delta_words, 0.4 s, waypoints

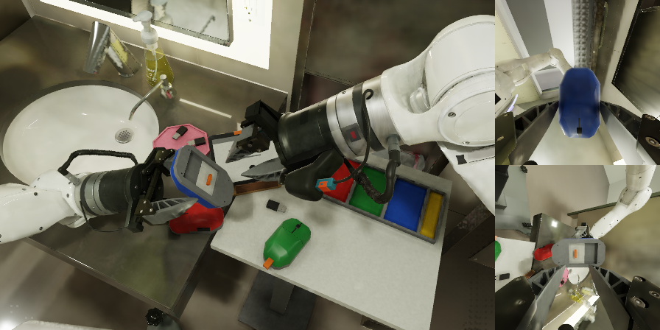R -10 411 280, -76 64 12, -63 -77 9, 33. L -79 457 287, 89 -43 -13, 15 0 99, 62. Camera 705, 0 83 57, 100 0 0

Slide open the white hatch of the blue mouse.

R left 37 down 31 away 4 tipaway 0 close 1 L up 3 away 2 tipaway 0 close 41
